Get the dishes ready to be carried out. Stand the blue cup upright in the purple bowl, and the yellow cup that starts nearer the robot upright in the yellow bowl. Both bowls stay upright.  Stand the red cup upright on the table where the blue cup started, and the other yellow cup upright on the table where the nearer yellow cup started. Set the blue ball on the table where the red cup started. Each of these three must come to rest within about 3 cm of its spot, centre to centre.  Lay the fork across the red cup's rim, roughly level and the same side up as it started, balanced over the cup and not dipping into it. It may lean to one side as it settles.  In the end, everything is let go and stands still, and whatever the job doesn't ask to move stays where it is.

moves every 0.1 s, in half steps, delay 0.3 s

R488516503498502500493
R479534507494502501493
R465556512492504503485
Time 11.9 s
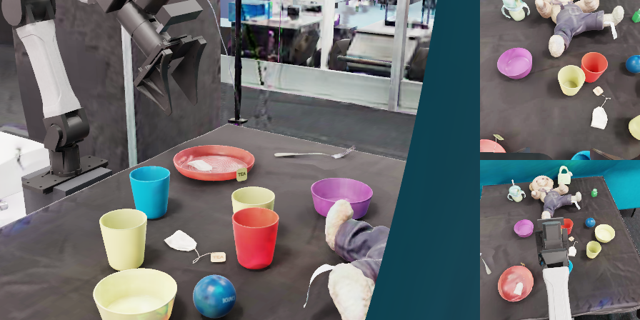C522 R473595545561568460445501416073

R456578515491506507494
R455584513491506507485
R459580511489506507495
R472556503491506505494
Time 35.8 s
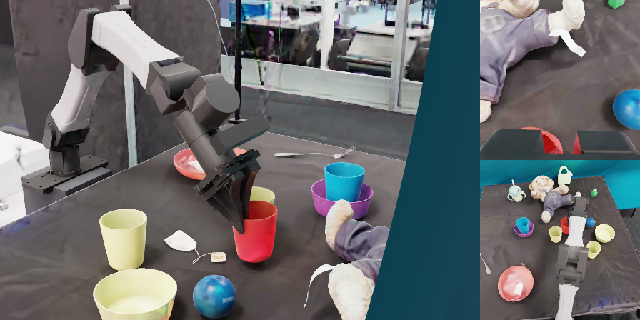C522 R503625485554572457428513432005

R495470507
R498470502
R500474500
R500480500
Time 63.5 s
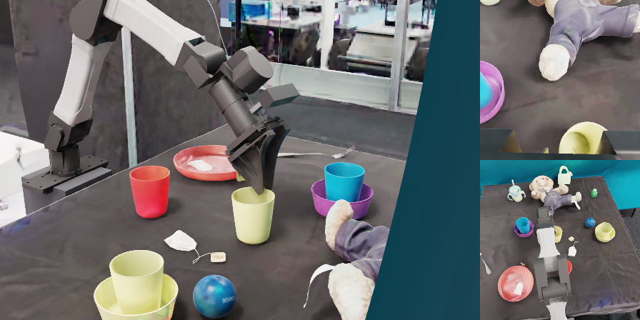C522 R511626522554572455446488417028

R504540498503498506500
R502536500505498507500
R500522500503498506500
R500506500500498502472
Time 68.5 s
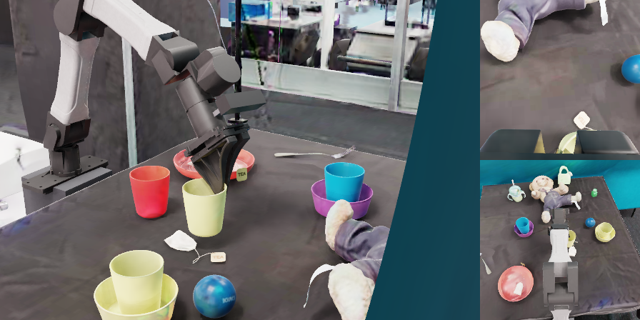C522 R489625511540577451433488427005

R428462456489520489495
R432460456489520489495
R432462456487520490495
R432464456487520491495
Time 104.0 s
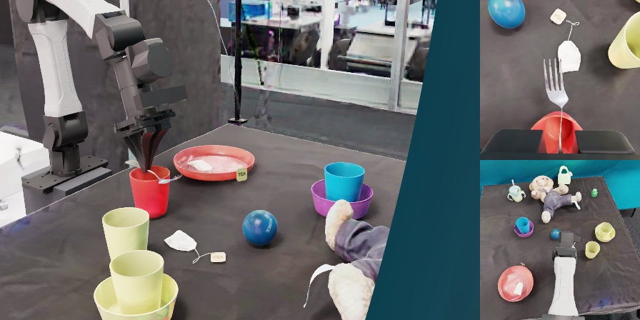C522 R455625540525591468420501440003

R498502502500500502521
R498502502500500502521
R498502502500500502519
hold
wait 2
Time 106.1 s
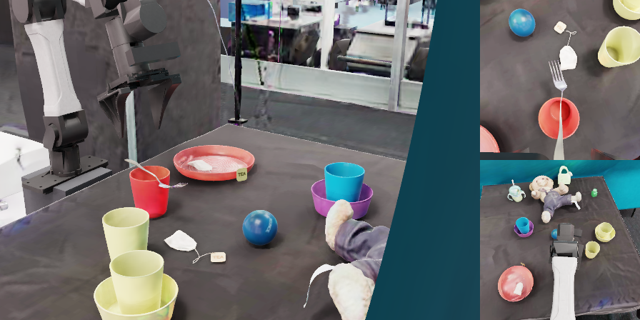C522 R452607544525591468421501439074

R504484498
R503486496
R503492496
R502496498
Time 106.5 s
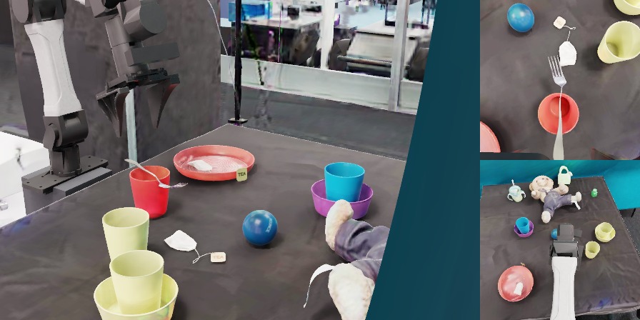C522 R452606545524592469420501439074

hold
hold
hold
hold
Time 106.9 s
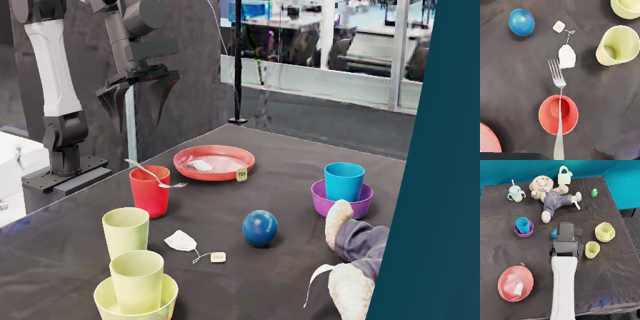C522 R452604545525591468420500440074

hold
R523508487498496498500
R544512477496494497500
R566516462493490493500
R583518450489488489500
R594514441486486484500
R599512438483486480500
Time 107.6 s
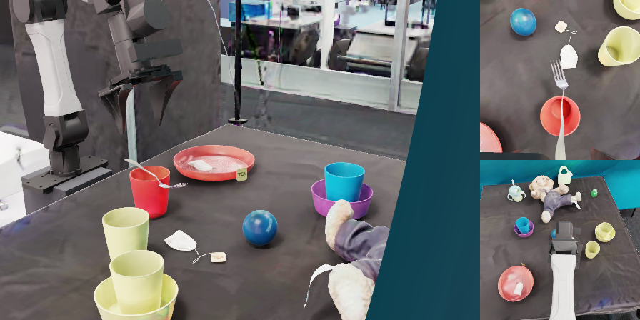C522 R455606544524592469421500438074

R601512436482484480500
R601514438482482480500
R604516439482480480500
R604516439481480478500
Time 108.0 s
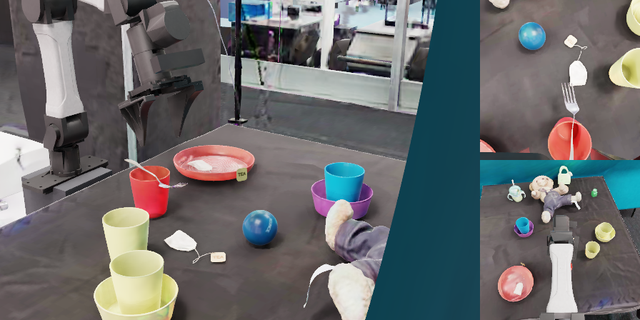C522 R466610537529590467424500435074

R604518441483480480500
R604518441483480480500
R604520445485480480500
R601522448485480480500
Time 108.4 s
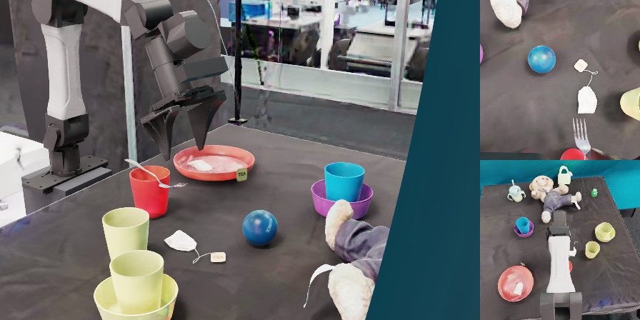C522 R477614530535586463428499431074

R578514463490484483500
R572512465490484483500
R567510470490484483500
R567512470490484485500
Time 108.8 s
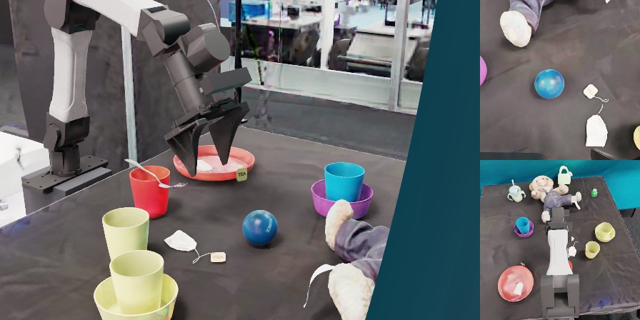C522 R488618523540583462432499427074

R561514473492486487500
R556512477492486487500
R548510480495488489500
R544508483495488489500
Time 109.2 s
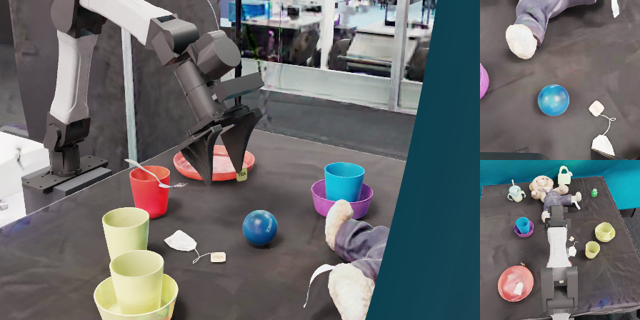C522 R494620520544581461434499424074

R542508483495488489500
R541510485495488491500
R541512485495488491500
R539510487495488491500
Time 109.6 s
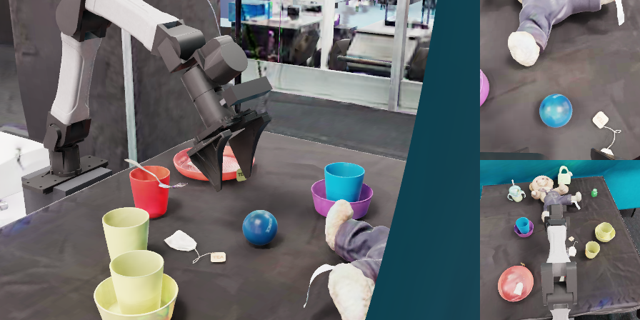C522 R498621518547579460436500423074

R533508490495490491500
R527504493497490492500
R525504493497492492500
R523506493497492492500
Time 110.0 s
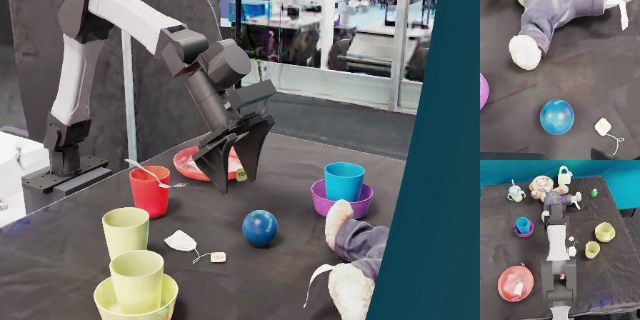C522 R500622517548578460437499422074

R523506493497492494500
R520506496499492494500
R512504497500494496500
R508500499
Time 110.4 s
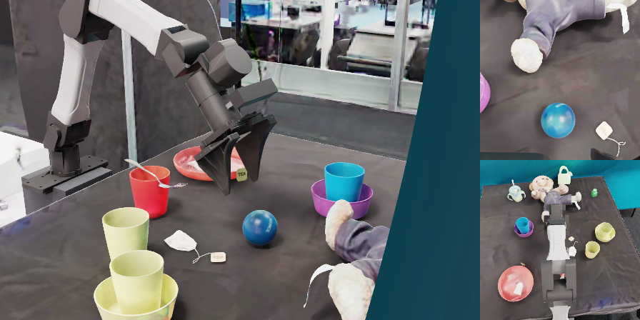C522 R502623516550577460438500421074

R502498498
hold
hold
R496502500
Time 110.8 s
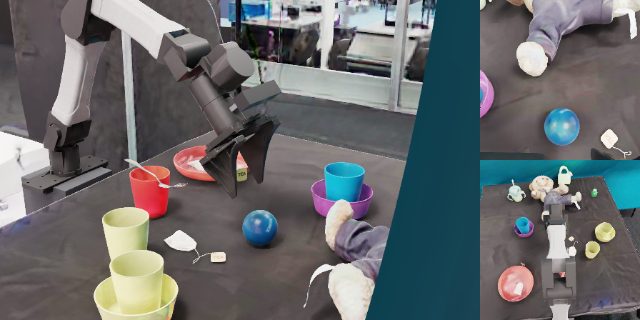C522 R504623516553576461440501420074

R496502500
R496502500
R494502501
R496502500
R496502500
R496502500
R496502500
R496502500
R496502500
R496502502
R496502502
R496502502
R496502500
R505522495
R515542488
R524564481
R531578476
R533572476
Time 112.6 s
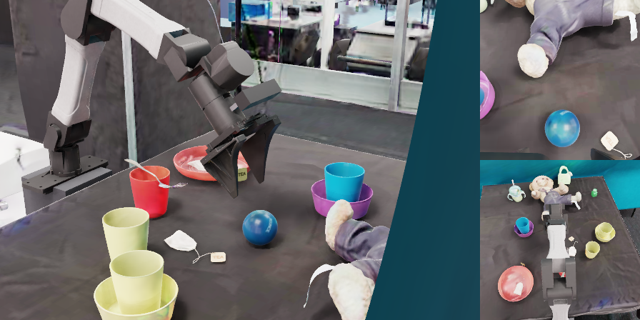C522 R504624516553576462441501420074

R533558474
R531542474493502495500
R531534474493502493500
R527530477495502493500
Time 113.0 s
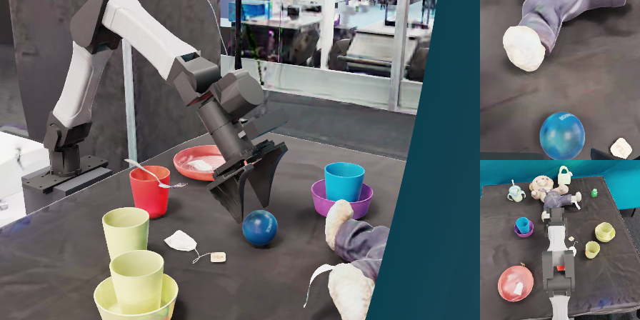C522 R506636514550579464440501420074

R528526479495500493500
R524514481495500493500
R520504485495500495500
R518496486493502495500
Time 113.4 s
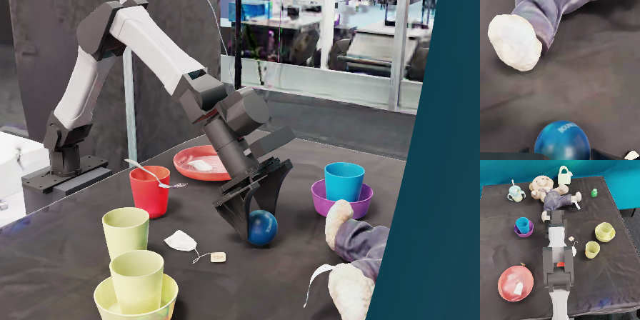C522 R509643512550578464440501420074

R518492486493502493500
R516492486495500493500
R516494486495500495500
R513496488
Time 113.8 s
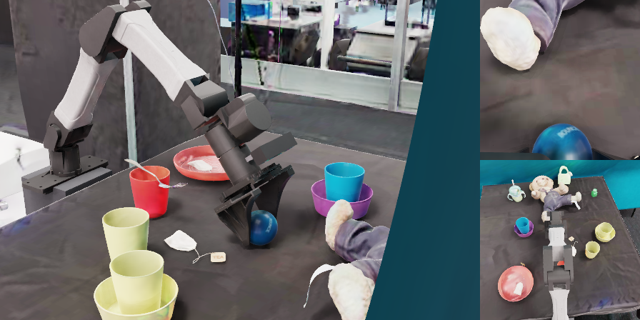C522 R509644512550578464440501420074

R511496493
R505496495498500498460
R504496498498500498460
R502498498500500498460
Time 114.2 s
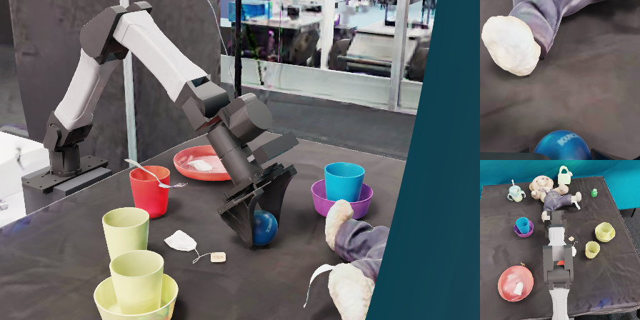C522 R511644511552577462440501420074

R500498500500500500460
R500500500500500500460
R500500500500500500460
R500484500
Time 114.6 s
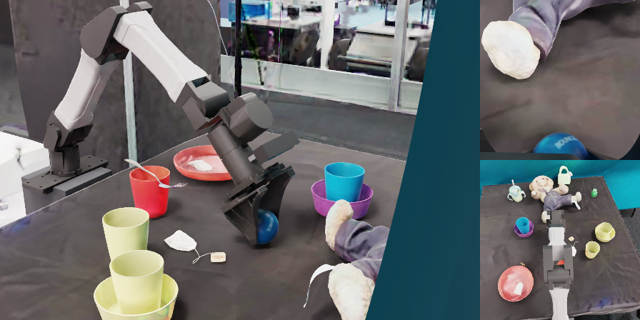C522 R511643510552576462440500420055

R500470500
R500458502
R495450505
R487464510505500505490
R482476514505500505490
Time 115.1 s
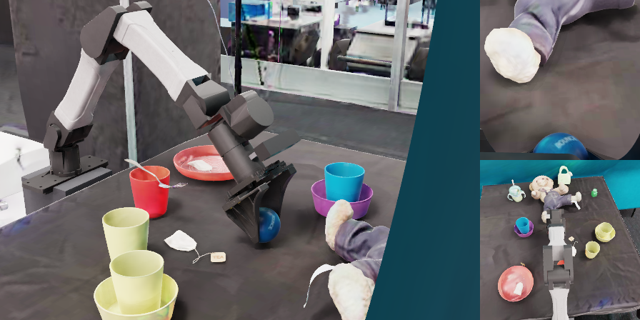C522 R513641509554574460440500420055

R480484515505500505490
R480486515505500505490
R482486514505500505490
R482486514505500505490
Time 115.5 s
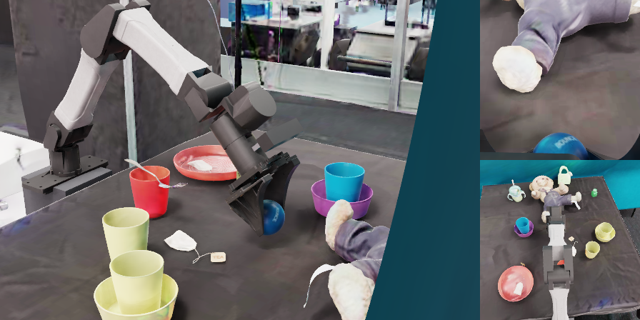C522 R513638508554574460440500420055

R485484512
R491480507
R496478502
R500482500
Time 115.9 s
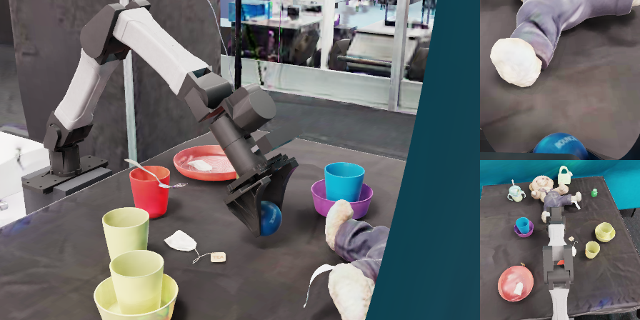C522 R512639510551577462440500420055

R502492500
hold
R500506500
R500506500
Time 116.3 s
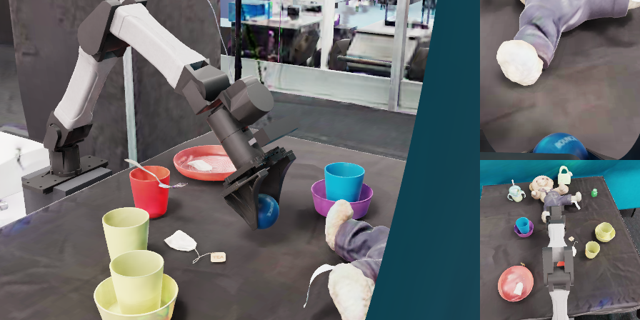C522 R511635510552576462440500420055

R500506500
R500506500
R500506500
R502506500
R502506500
R502504500
R500506500
R502506500
R502506500
R502504500
R500504500
R497504478500504500490
R493504459500508500490
R490502435500510500490
R482510420500514502490
R477520422502514504490
R477528438505512507490
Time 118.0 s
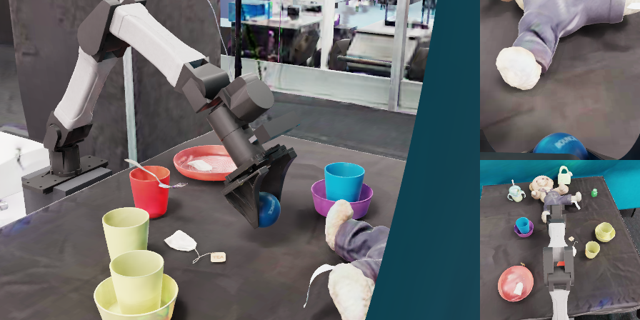C522 R512633504553574458438501422055

R483528456507510507490
R489538477505506507490
R491544493505502505490
R490548499505502505490
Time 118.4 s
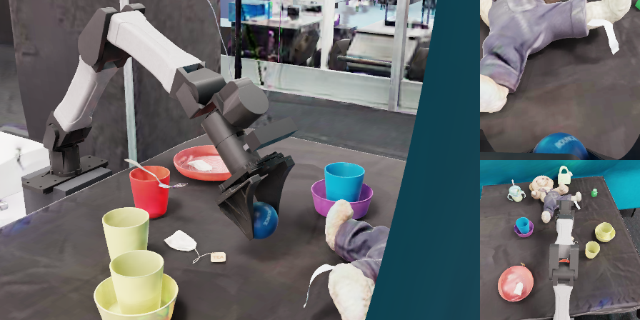C522 R510633493550574455433501426055

R492550499505502505490
R492550499505502505490
R492554499505502505490
R492554499
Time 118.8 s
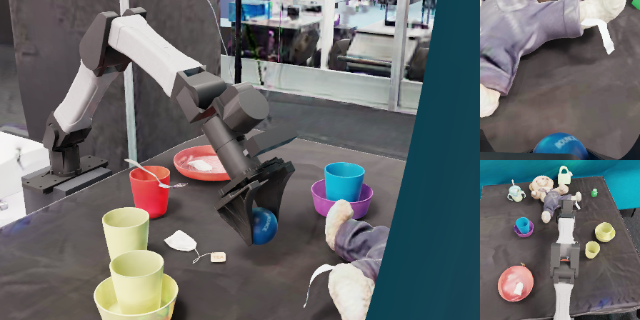C522 R509634492550574455432501426055

R492556499
R494554497
R496548497
R497540494
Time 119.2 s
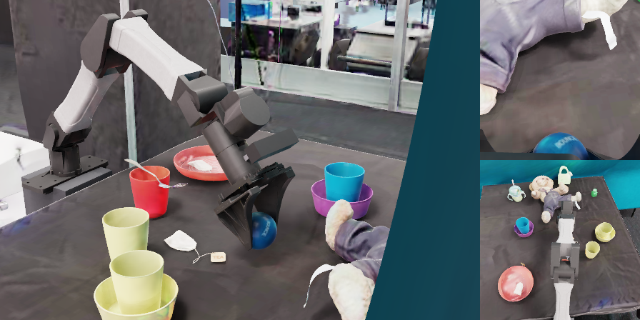C522 R509637493549575456432501426055

R497534494
R497532494
R495534495
R496532497
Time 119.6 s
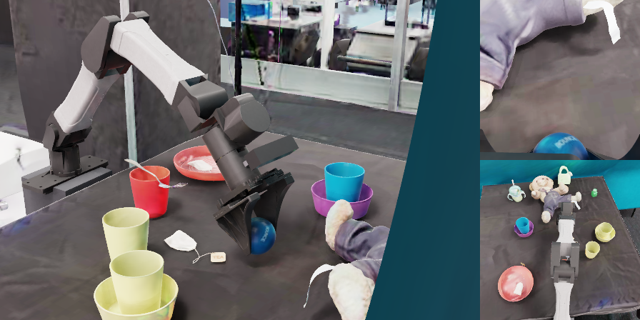C522 R509639493548576456432501426055

R494522497
R498506496
R500494496498500498520
R500494496498500498520
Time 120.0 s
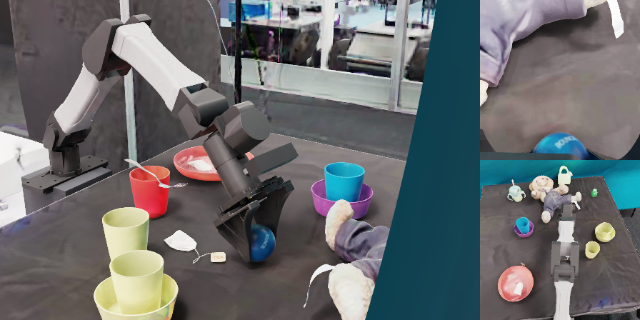C522 R508644493547577457432501427055

R498494498498500500519
R498496500
R500496502
R500496502
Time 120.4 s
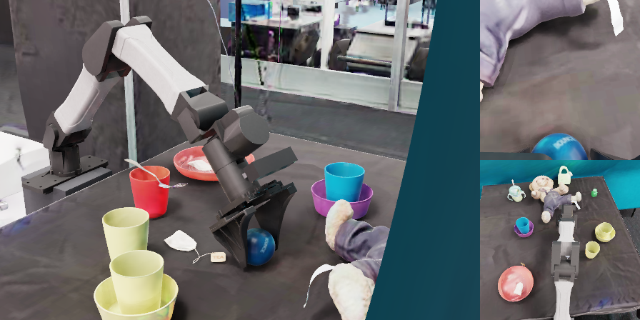C522 R508644492548576456432501427075

R500496502
R500496502
R500496504
R500496504
R500496502
R498496502
R498496502
R498496502
R498496502
R498496500
R498496500
R498496500
R498496502
R498496502
R498496502
hold
R498496500
R500496500
R500494500
R502494500
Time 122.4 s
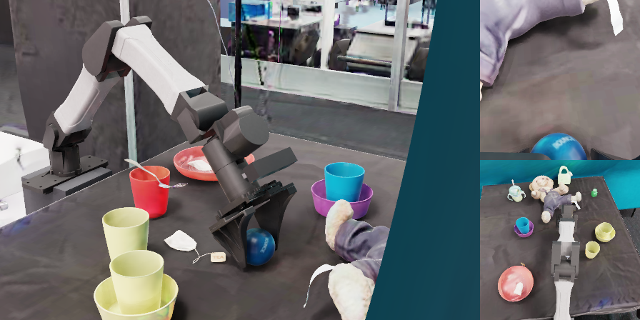C522 R508644492548576456432501427074

R502494498
R502494498
R502494498
R502494498
R502494498
R502494498
R502494498
R495474505
R487452512
R480428517
R472420521
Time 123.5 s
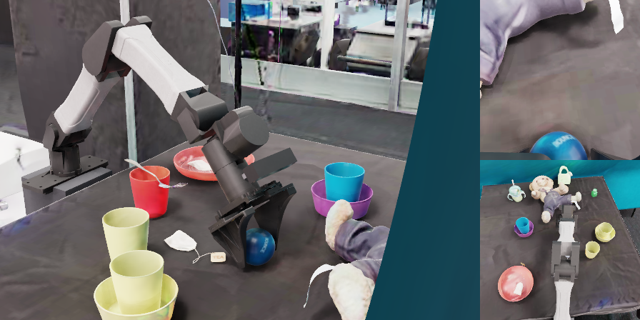C522 R508644493547577457432501427074

R467418528
R466424532505500505500
R468438532507500507500
R473446525507500507500
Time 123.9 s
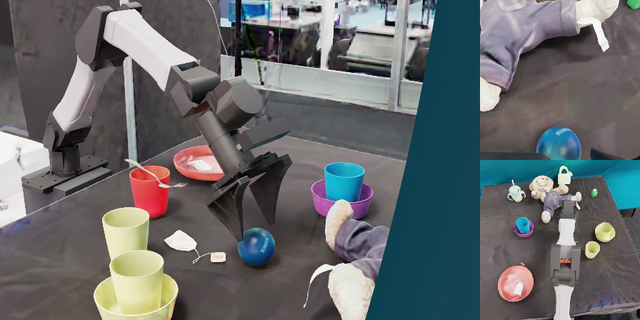C522 R506627494550573454432500427074

R484466514505500505500
R489486509
R495502505
R496508502
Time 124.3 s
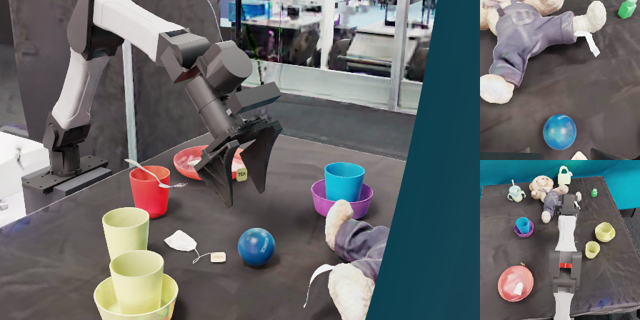C522 R502617498549575455432500427074

R498506500
R502504500
R502504498
R504502498
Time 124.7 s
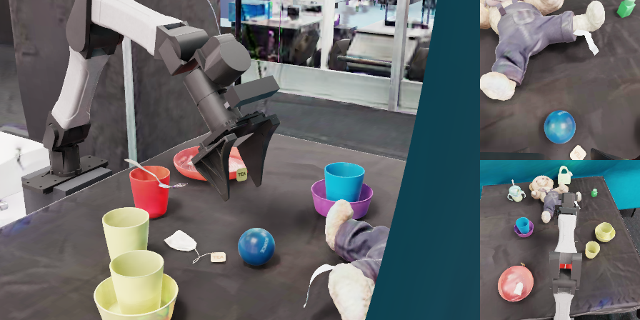C522 R501617499548576456432500427074

R503502496
R502504498
R502508498
R500512500
